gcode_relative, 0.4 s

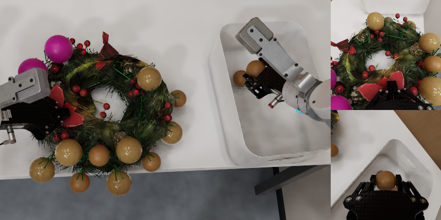R 651 -332 151, 63 10 -77, 61 -67 42, 38. L 584 33 91, 23 -79 -57, -97 -25 -3, 1. Camera 294 -4 855, 36 -18 -92, -7 -98 17

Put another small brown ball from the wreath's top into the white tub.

T1 G91 G1 X-0.3 Y-2.4 Z-0.2 A0.0 B0.0 C0.0 S0.0
T2 G91 G1 X0.1 Y-0.1 Z-0.2 A-0.2 B0.2 C0.0 S2.8
